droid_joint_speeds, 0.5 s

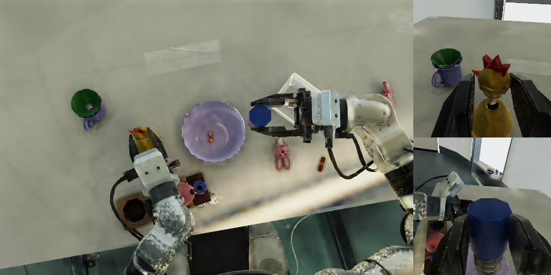R joints -52 -77 40 2 77 -9 62, 291 -88 243, 15 99 -4, 98 -15 16, 33. L joints -16 11 -26 -40 -25 45 63, 318 108 127, 95 25 -19, 25 -97 -2, 29. Camera 146 16 822, 21 -3 -98, -16 -99 0

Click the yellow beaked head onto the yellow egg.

[0.00, 0.00, 0.00, 0.00, 0.00, 0.00, 0.00, 1.00, 0.03, 0.01, -0.01, 0.01, 0.02, -0.04, -0.01, 1.00]
